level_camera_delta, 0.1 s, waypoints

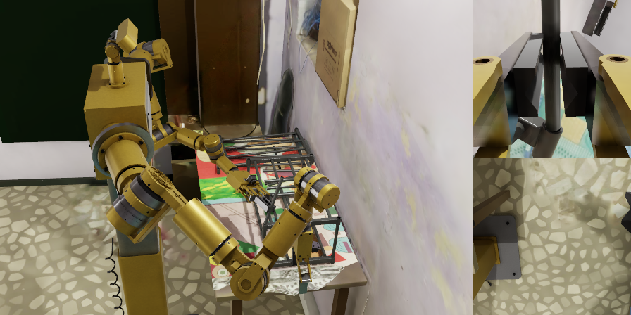R 181 1158 1060, 2 100 2, 11 2 -99, 91. L 110 1146 1375, 50 -4 -87, -83 -32 -46, 10. Camera 1426, 0 56 83, 100 0 0

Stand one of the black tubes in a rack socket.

R500500500 L496502498507500490490
